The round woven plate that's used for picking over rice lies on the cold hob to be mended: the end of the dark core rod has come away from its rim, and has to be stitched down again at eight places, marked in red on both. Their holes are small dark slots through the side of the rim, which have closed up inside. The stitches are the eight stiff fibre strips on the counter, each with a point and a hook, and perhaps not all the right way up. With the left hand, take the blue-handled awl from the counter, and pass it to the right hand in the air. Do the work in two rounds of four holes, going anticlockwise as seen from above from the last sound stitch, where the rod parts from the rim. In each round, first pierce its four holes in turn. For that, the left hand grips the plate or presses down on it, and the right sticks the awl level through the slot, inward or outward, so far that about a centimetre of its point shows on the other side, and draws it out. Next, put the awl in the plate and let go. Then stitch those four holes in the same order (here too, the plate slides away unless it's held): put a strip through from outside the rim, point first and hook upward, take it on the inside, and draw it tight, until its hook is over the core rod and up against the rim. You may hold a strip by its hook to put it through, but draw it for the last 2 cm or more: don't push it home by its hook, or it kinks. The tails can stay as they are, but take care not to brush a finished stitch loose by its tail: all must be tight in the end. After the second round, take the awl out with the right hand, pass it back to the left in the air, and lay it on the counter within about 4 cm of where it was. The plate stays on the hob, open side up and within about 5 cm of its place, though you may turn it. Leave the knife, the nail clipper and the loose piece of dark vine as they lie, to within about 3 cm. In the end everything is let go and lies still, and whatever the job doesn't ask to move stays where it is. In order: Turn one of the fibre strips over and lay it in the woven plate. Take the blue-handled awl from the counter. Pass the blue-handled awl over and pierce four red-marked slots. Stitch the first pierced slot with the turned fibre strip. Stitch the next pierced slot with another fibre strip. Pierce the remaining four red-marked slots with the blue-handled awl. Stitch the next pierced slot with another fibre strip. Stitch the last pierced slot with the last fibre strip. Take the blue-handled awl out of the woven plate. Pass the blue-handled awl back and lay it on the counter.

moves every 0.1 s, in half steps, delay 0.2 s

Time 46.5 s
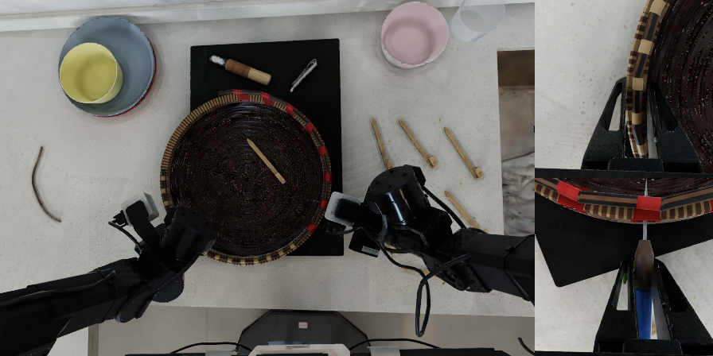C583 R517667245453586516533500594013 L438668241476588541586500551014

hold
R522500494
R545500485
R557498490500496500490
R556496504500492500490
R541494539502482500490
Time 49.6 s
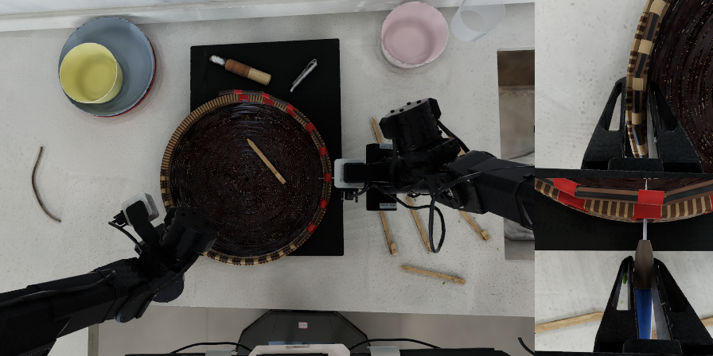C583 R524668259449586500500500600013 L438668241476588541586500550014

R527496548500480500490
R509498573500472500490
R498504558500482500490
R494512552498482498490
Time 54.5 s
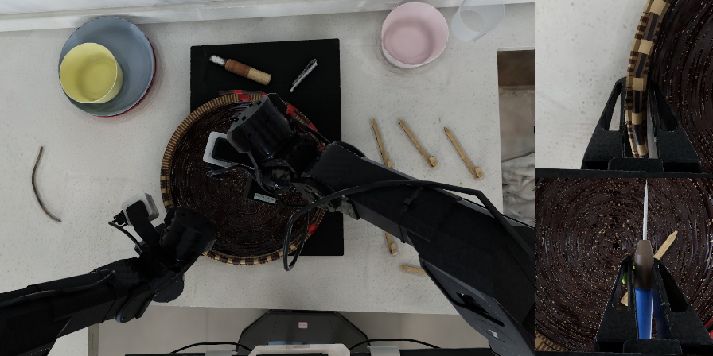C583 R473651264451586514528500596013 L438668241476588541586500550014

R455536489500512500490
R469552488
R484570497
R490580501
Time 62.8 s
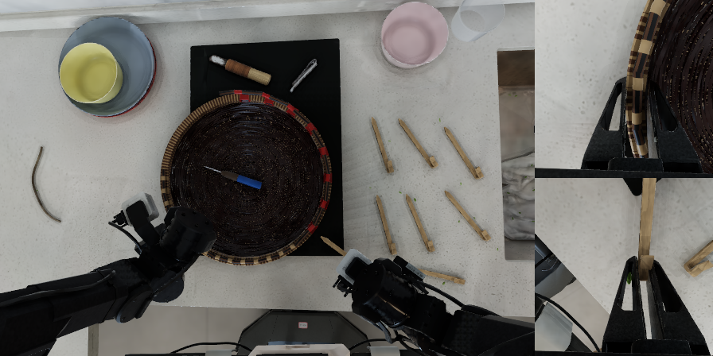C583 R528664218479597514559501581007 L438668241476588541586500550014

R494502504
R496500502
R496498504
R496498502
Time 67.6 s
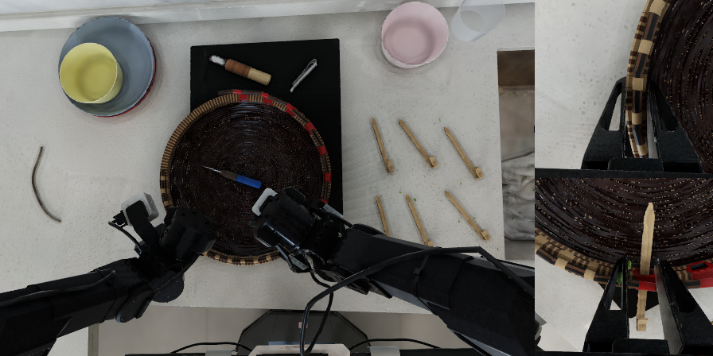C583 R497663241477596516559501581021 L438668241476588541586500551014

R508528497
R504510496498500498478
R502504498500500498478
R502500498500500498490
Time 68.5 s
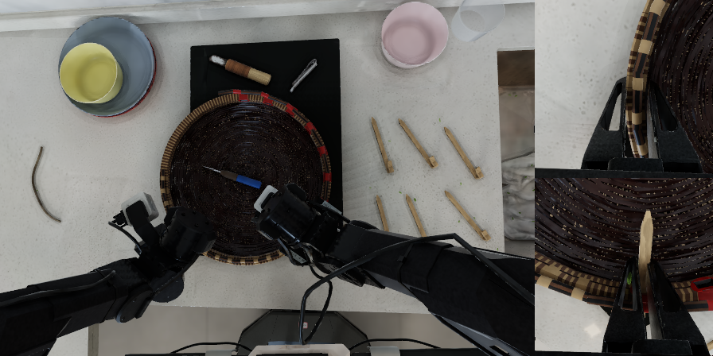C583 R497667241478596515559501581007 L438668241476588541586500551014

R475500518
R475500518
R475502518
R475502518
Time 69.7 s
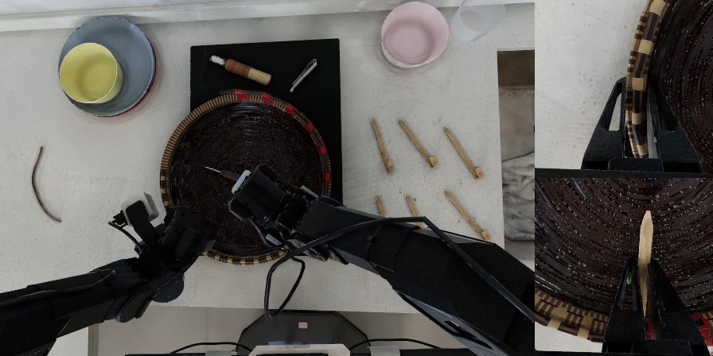C583 R490668247481597513558500581008 L438668241476588541586500551014

R485496511504502506508
hold
hold
hold
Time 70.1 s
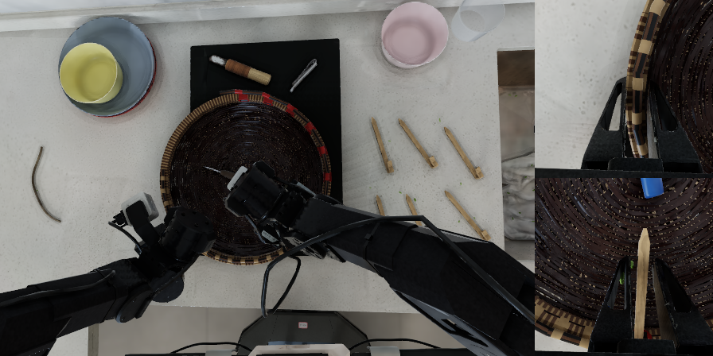C583 R487667248478596515559500581017 L438668241476588541586500551014

R502480500
R502460500
R527442490500508500508
R553430482502518502508
R572448471502522502505
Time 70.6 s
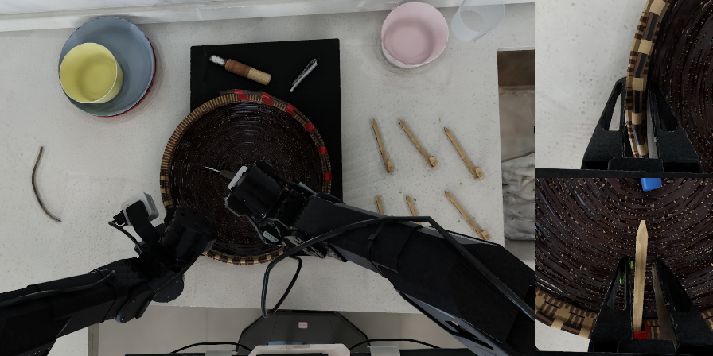C583 R491662247480597515563501578022 L438668241476588541586500551014

R572468471504524502500
R564482474504522502500
R562490472502520502500
R566494472502522502500
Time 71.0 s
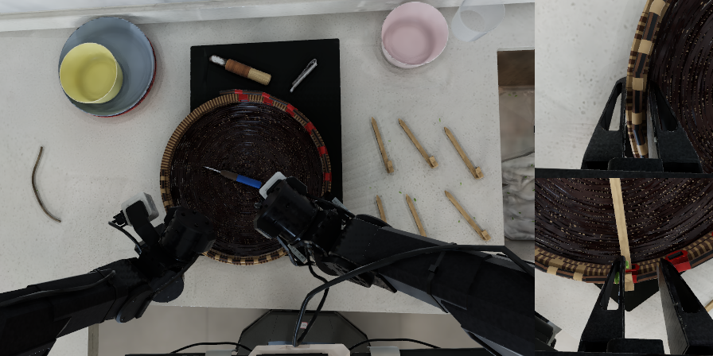C583 R504658241484597518574500567025 L438668241476588541586500551014

R564494476502522502500
R564500476502522502500
R566506474502522502500
R564510476502522500500
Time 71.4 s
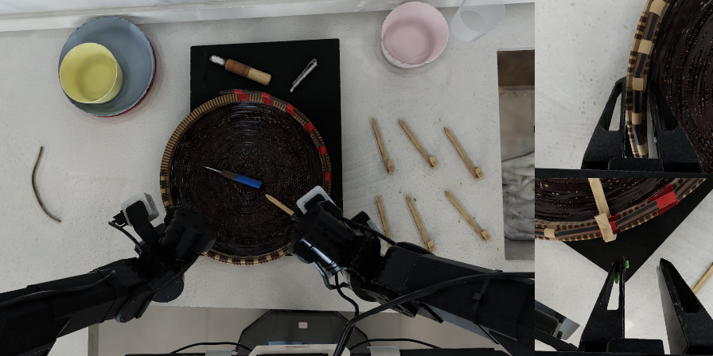C583 R514658236485597520582500557025 L438668241476588541586500551014

R564510476502522500500
R562512476502520502500
R560514476500520502500
R539508487502514500500
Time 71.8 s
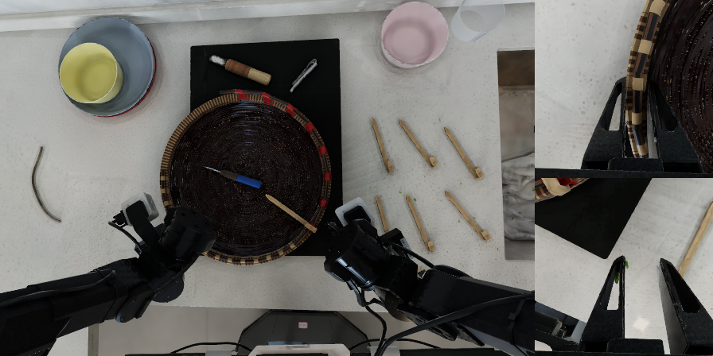C583 R526662231489597522589500545025 L438668241476588541586500551014

R531504490502510500500
R529506490502510502500
R531506488500510500500
R527506490500508500500
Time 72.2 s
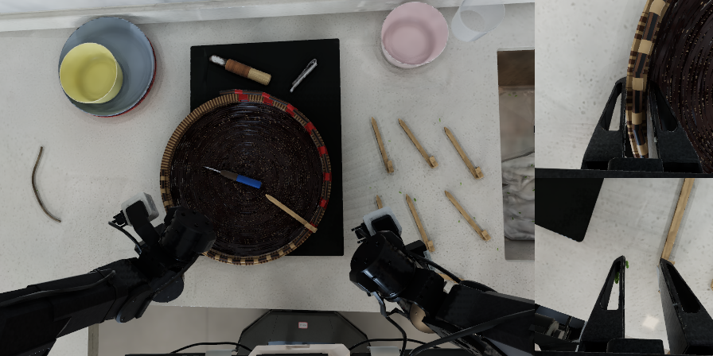C583 R534664228490597524593500537025 L438668241476588541586500551014

R519504493502508502500
R516502495502508500500
R514502495
R514502497500504500500
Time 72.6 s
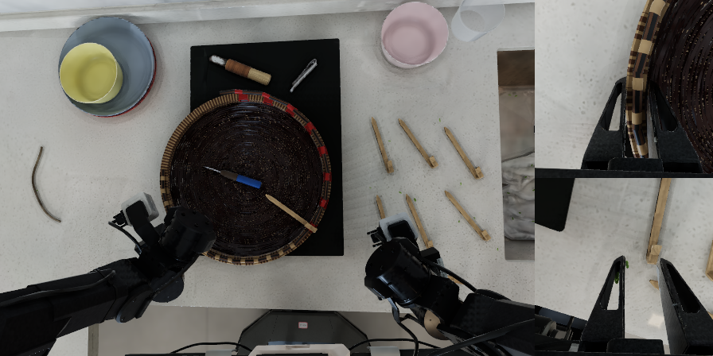C583 R538665226492597524595500532025 L438668241476588541586500551014

R516502495500506502500
R512502497
R506500498
hold
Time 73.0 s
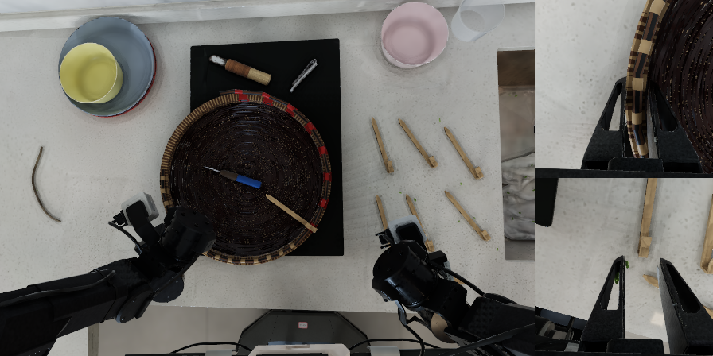C583 R540666225492597524595500530025 L438668241476588541586500551014

hold
hold
R498526504500506500500
R496554506500512500500
R502562498498508496500
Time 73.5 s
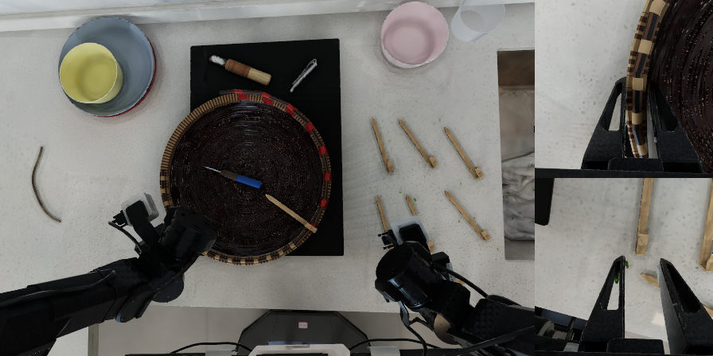C583 R540666227491596526596502528025 L438668241476588541586500551014

R507554490494502494500
R507532492496500496500
R504518496
R504510496498498498474
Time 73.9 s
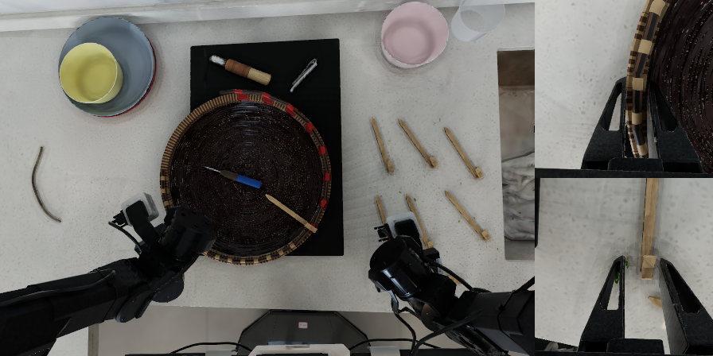C583 R540675227493596526597501523025 L438668241476588541586500551014

R502506498498500498474
R502504498498500498487
R500502498500500498493
R500502498500500498493
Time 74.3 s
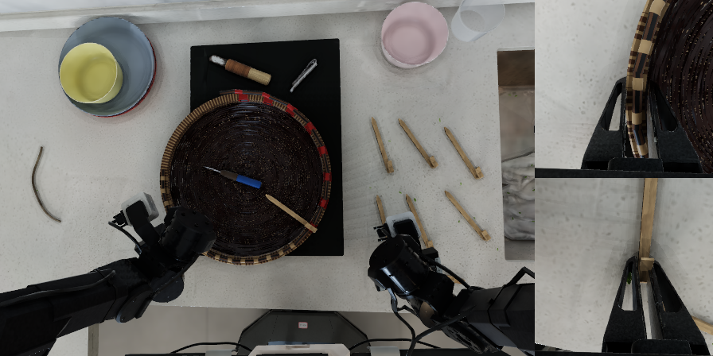C583 R540675227493596525597501524007 L438668241476588541586500551014

R500502498500498498493
R502462500
R502422500498496500493
R495426512502482504493
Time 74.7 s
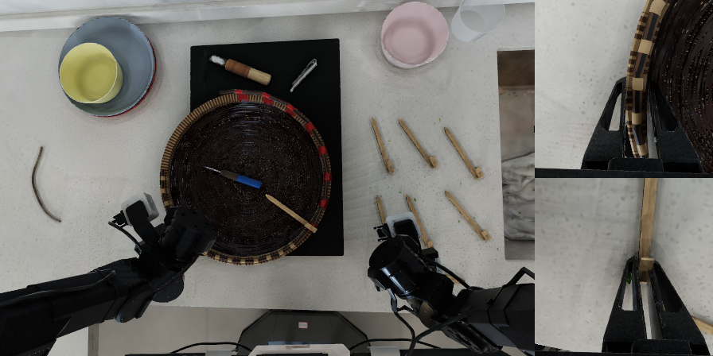C583 R542673225497597522597498525007 L438668241476588541586500551014

R484450529507470511493
R490478525506466506493
R498490522502466502493
R498492522502464502493
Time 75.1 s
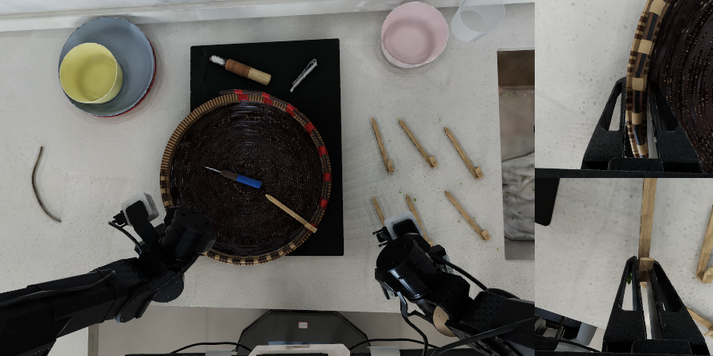C583 R540666228490597522590500543007 L438668241476588541586500551014

R498492524502466502493
R498494522502466502493
R498494522502464502493
R500494522502464502493
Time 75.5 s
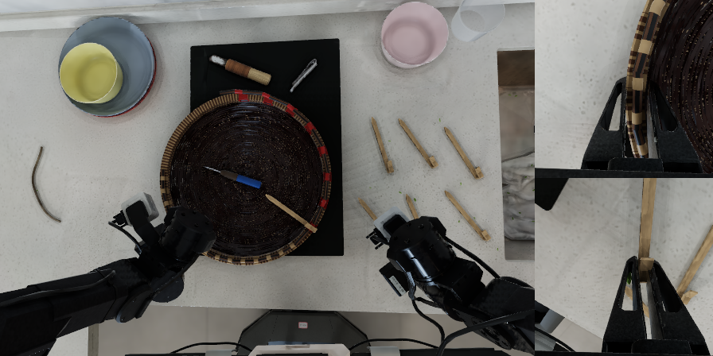C583 R539665231482597518572500569007 L438668241476588541586500551014

R500496522502466502493
R500496522502466500493
R498496522502464500493
R499498520500464500493
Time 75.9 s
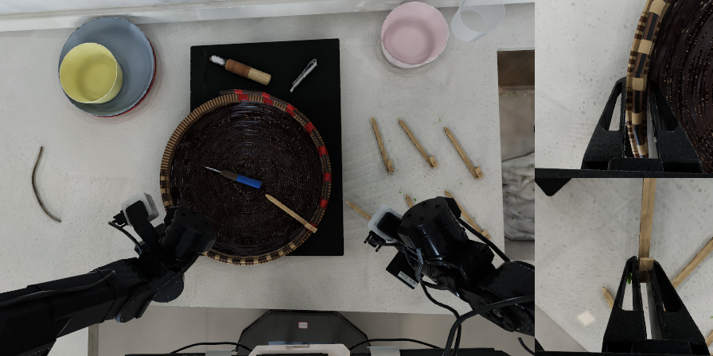C583 R539665235478597514554500584007 L438668241476588541586500551014

R499498520500466500493
R499498514500480500493
R495500510500494500493
R489502507
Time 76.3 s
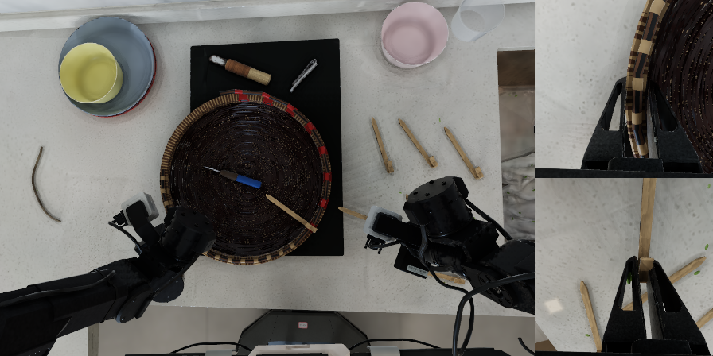C583 R539664238475596509534500594007 L438668241476588541586500551014

R485504507500496500493
R485504507500494500493
R490502503
R494498500
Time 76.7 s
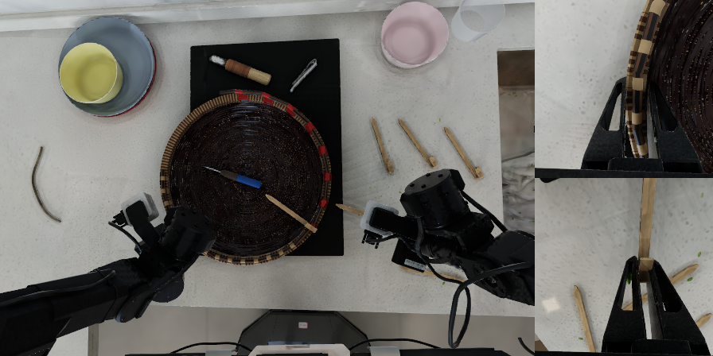C583 R537665239475597508532500595007 L438668241476588541586500551014

R496498500
hold
hold
hold
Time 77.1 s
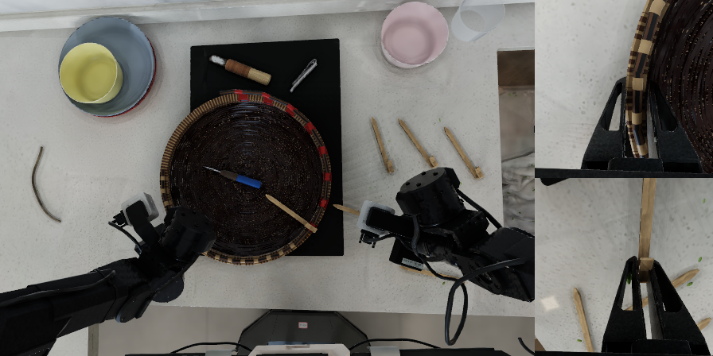C583 R537665239475597508531500595007 L438668241476588541586500551014

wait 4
R492498503
R481498507
R473498508
R474502506
R467502508
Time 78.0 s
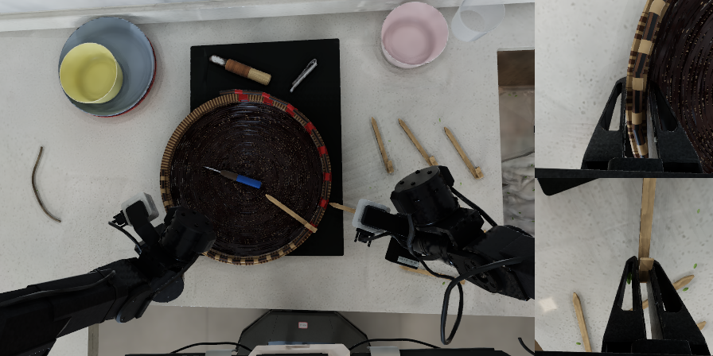C583 R534664241476597509531499595007 L438668241476588541586500551014

R459502513
R451502519
R440502520
R443504516
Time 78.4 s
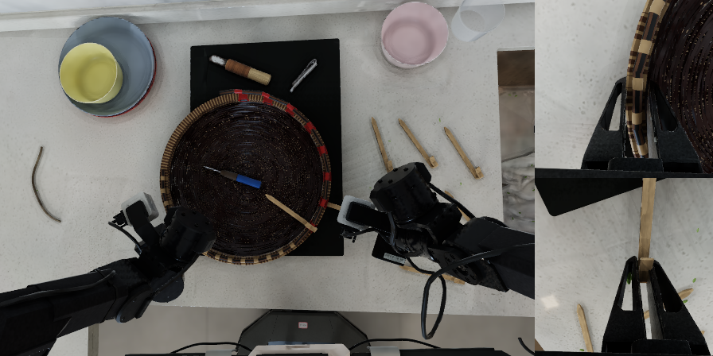C583 R528664242476597508531500595007 L438668242476588541586500551014

R443504518
R461504511
R478504506
R492504501500500502515
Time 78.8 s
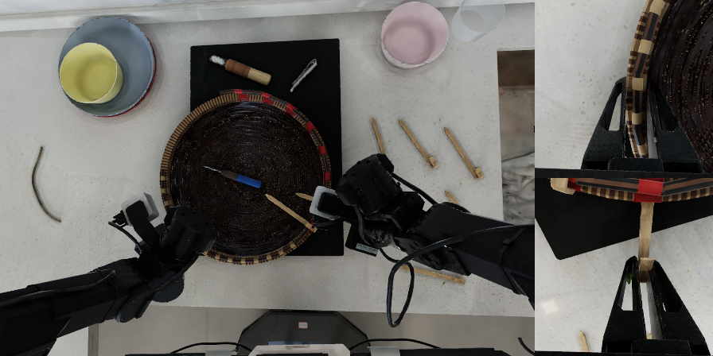C583 R518665245476597508531500595007 L438668242476588541586500551014

R496502500500502502515
R500502500500502500512
hold
hold
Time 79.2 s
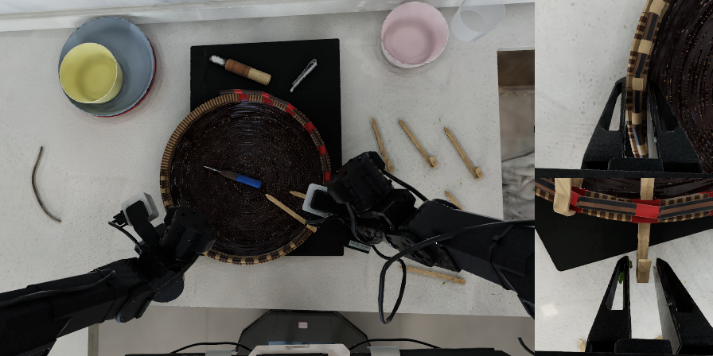C583 R517665246475597508531500595021 L438668242476588541586500551014

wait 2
R490468501
R479434507
R457442517
R446466524504500504500
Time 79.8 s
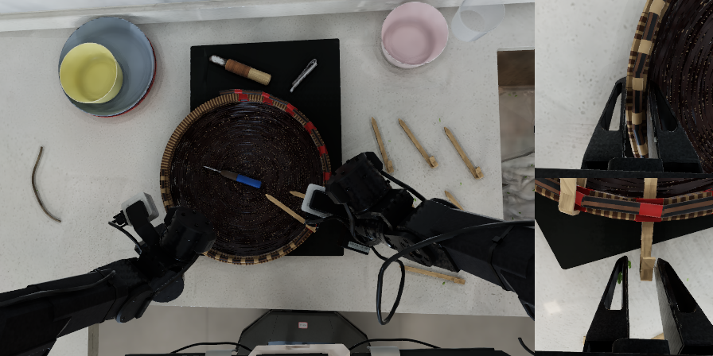C583 R516661245477597506531501595021 L438668242476588541586500551014

R451494517
R461506509
R474508506
R484512505
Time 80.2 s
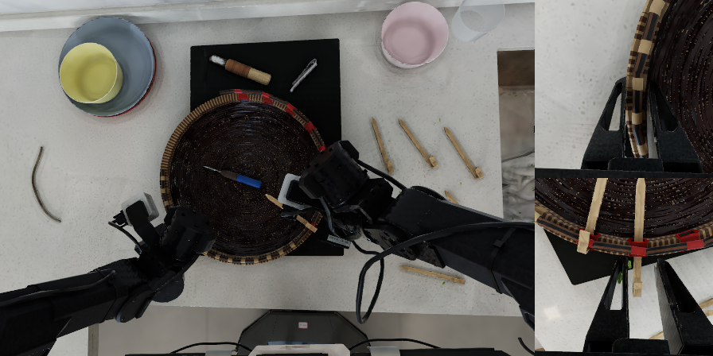C583 R506656249474596509532500595021 L438668242476588541586500551014

R490518503
R492518501
R492516501
R492514503
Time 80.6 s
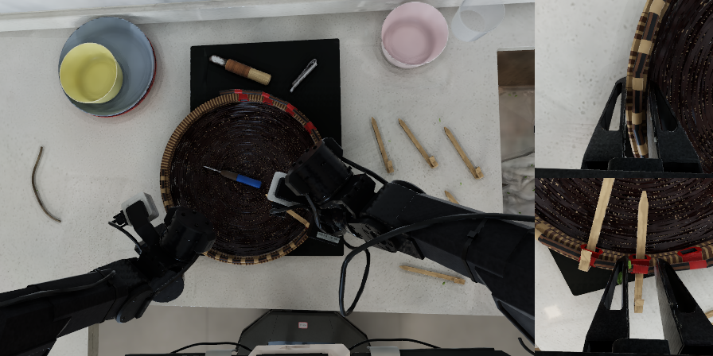C583 R505658250475597508531501595021 L438668242476588541586500551014

R492514505
R492514503
R496510504
R498504502
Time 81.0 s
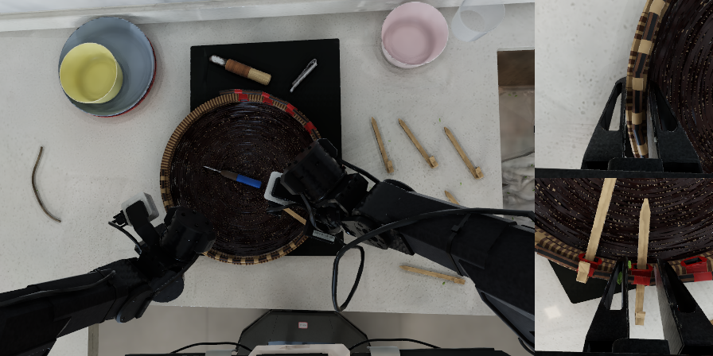C583 R503661250475597508531501595021 L438668242476588541586500551014

hold
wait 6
R498522502
R498542500
R502540496
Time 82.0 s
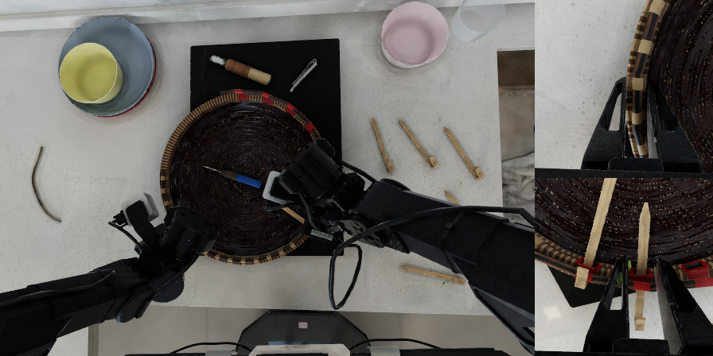C583 R502662251474596509532500595021 L438668242476588541586500551014

R507528492
R504512496498498498478
R502504498500498500478
R502502498500500500490
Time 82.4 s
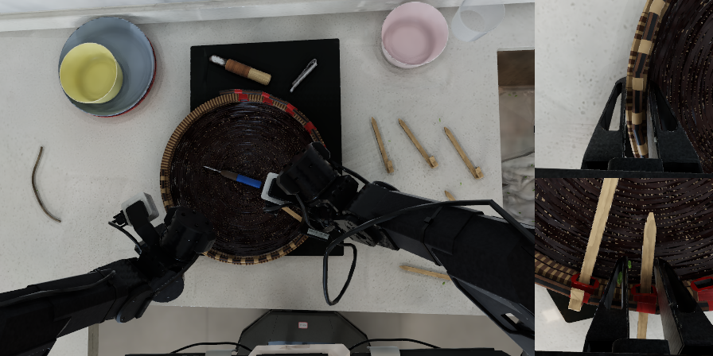C583 R502667250475596508531500595009 L438668242476588541586500551014

R504502498498500500493
R504502498498500500493
R502502498498500500493
R490500501
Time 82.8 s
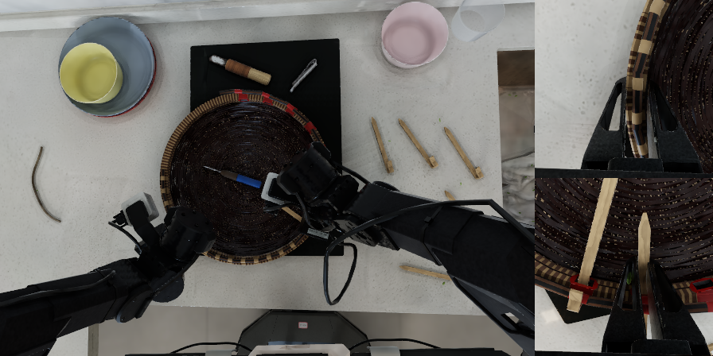C583 R502667250474596508531500595007 L438668242476588541586500551014

R479500507
R471500510
R467502510
R465502510
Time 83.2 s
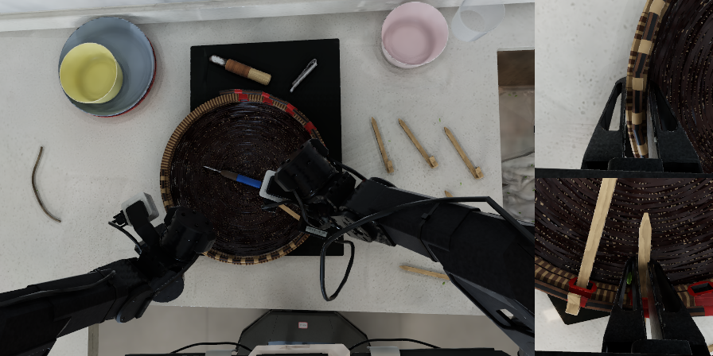C583 R500667251475597507531501595007 L438668242476588541586500551014

R467500510
R467502510
R467502510
R476502506
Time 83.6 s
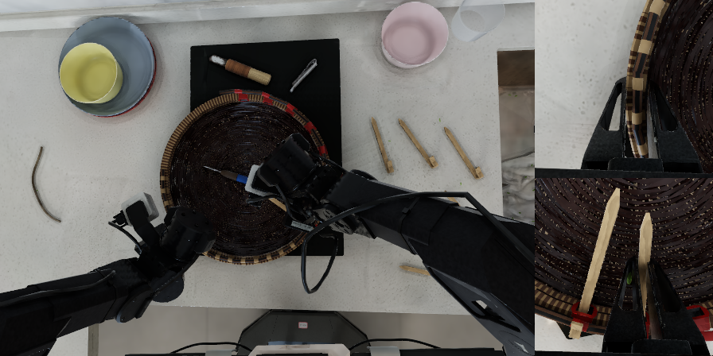C583 R494667254475597507531501595007 L438668242476588541586500551014

R480500505
R484500505
R484498505
R484498505504500504514
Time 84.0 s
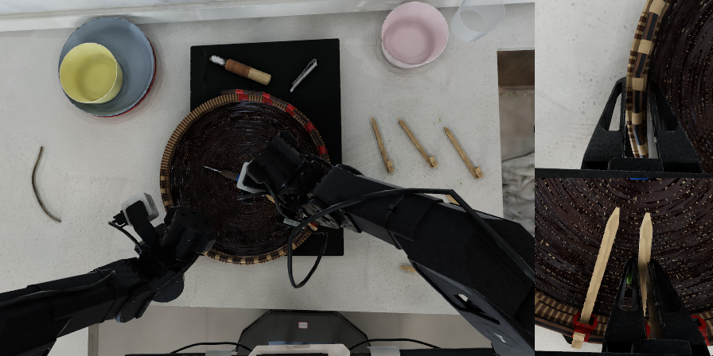C583 R493667254477597507531501595007 L438668242476588541586500551014

R484498505504500504511
R484496503502500504508
R494498500
hold
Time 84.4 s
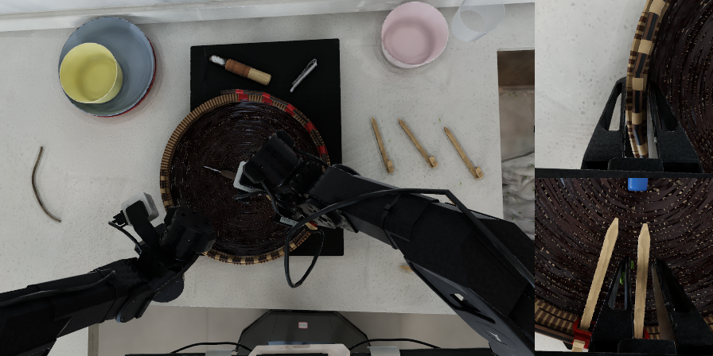C583 R491667255475597508531500595017 L438668242476588541586500551014

hold
R500482498
R500462498
R526442508502508502509
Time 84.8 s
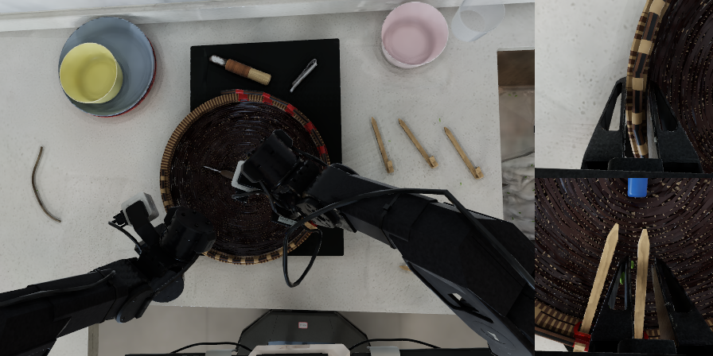C583 R491667254476597507531501595017 L438668242476588541586500551014

R553428518504518502509
R567444519504528502505
R569466521504534502500
R565482519502536502500
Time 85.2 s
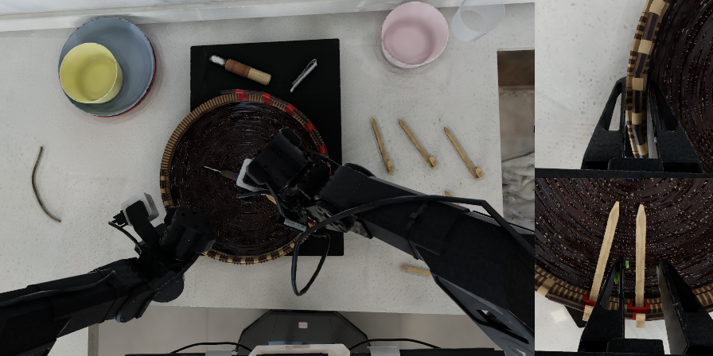C583 R499657255476597510543501590025 L438668242476588541586500551014

R565490517502538500500
R563492516504538500500
R563492516504536500500
R565498517502536500500
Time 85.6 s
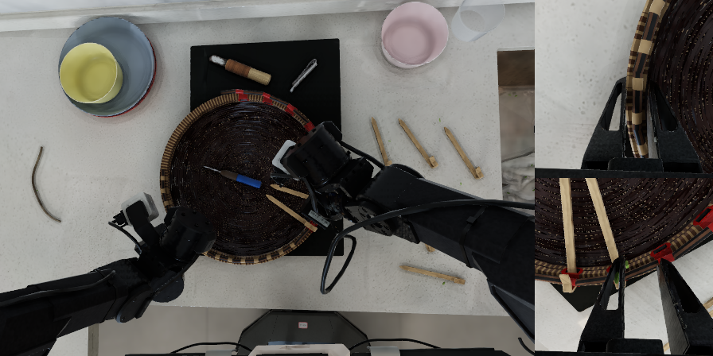C583 R509657257480597515562501578025 L438668242476588541586500551014

R567502517502538500500
R569510517502538500500
R571516517502538500500
R567518515502534500500
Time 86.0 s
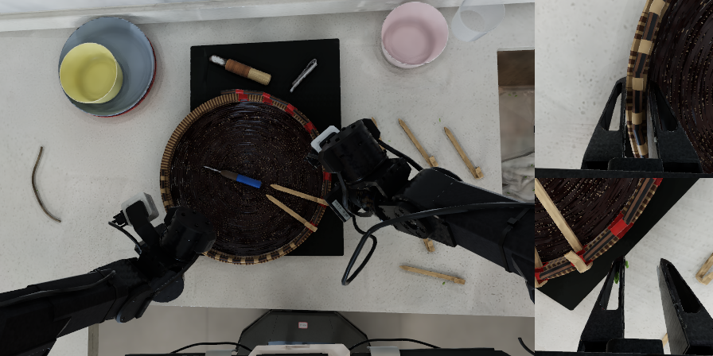C583 R522659260485597520582501557025 L438668242476588541586500551014

R559518512502528500500
R547514511502524500500
R530506506500514500500
R524504506500512500500
